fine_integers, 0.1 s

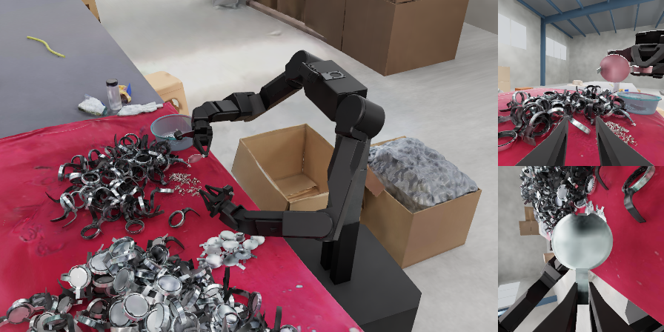R 440 -125 202, 12 90 -41, 5 -42 -90, 11. L 480 5 135, 51 -79 34, -84 -53 5, 28. Camera 815 1428 1233, -27 -78 -56, -94 33 0
43956,-12496,20184,-20010,255,-1572,1074,48041,495,13470,12879,-6556,17934,2846

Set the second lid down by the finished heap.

44382,-13710,21711,-20799,390,-2253,0,47957,-416,13761,14805,-5311,18412,3559
